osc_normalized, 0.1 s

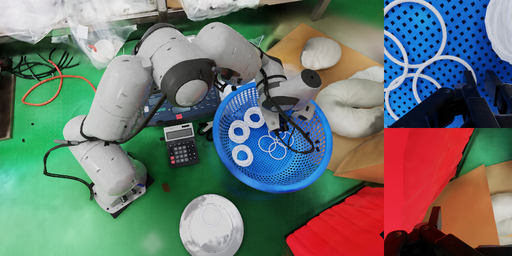R 348 -361 399, 48 -2 -88, -1 100 -3, 89. L 579 37 33, -2 1 -100, 50 87 0, 20. Camera 55 3 963, 26 27 -93, 71 -71 0

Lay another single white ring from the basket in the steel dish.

[0.000, 0.000, 0.000, 0.000, 0.000, 0.000, -1.00, 0.000, -0.003, -0.008, 0.000, 0.000, 0.000, 0.53]
